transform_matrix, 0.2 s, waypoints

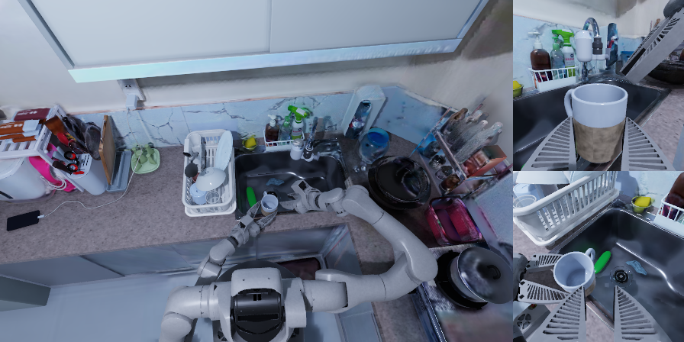R 431 -152 346, 42 43 -80, 70 -71 -2, 45. L 429 -71 272, 71 -67 -23, -69 -73 0, 79. Camera -91 -2 1462, 52 -2 -85, -4 -100 -1
right matrix: 0.581 0.700 0.415 0.431 0.552 -0.713 0.432 -0.152 0.599 -0.022 -0.801 0.346; gripper: 0.045
left matrix: 0.166 -0.686 0.709 0.429 -0.159 -0.728 -0.667 -0.071 0.973 -0.002 -0.230 0.272; gripper: 0.079

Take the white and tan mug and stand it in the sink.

right matrix: 0.553 0.706 0.442 0.441 0.560 -0.708 0.430 -0.148 0.617 0.010 -0.787 0.362; gripper: 0.046
left matrix: 0.165 -0.692 0.703 0.433 -0.157 -0.722 -0.674 -0.078 0.974 0.001 -0.228 0.274; gripper: 0.066
